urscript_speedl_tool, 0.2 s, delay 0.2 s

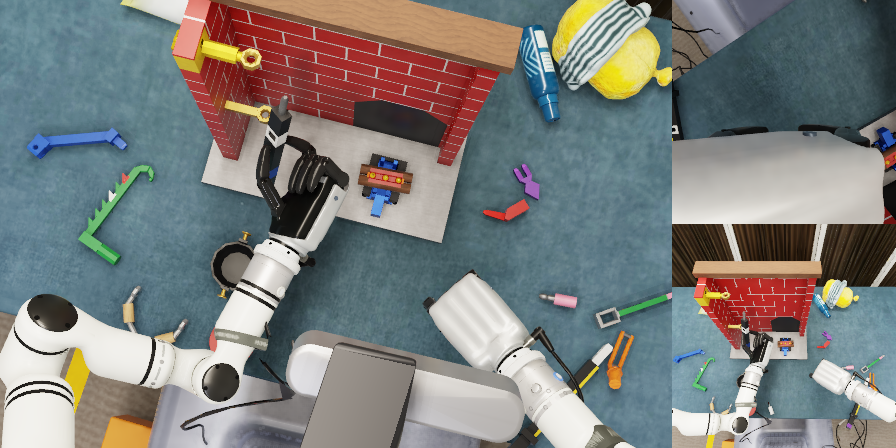R 155 1189 78, -10 99 -3, -70 -5 72, 27, tips -13 75 128, -11 125 134, -17 90 80, -35 89 75, -54 94 72. L -79 1115 306, -56 -15 82, 76 30 57, 16, tips 20 76 128, 23 115 133, 24 86 78, 40 87 71, 58 93 65. Camera 1360, 0 98 18, 100 0 0

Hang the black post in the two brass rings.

speedl(in_tool([0.000, 0.000, 0.000, 0.00, 0.00, 0.00]), a=5) # right
rq_move(170) # right
set_thumb([0.000, 0.000, 0.000]) # right
set_index([0.000, 0.000, 0.000]) # right
set_middle([0.000, 0.000, 0.000]) # right
set_ring([0.000, 0.000, 0.000]) # right
set_little([0.000, 0.000, 0.000]) # right
speedl(in_tool([0.082, -0.005, 0.053, 0.04, -0.04, -0.19]), a=5) # left
rq_move(255) # left
set_thumb([0.000, 0.000, 0.000]) # left
set_index([0.000, 0.000, 0.000]) # left
set_middle([0.000, 0.000, 0.000]) # left
set_ring([0.000, 0.000, 0.000]) # left
set_little([0.000, 0.000, 0.000]) # left
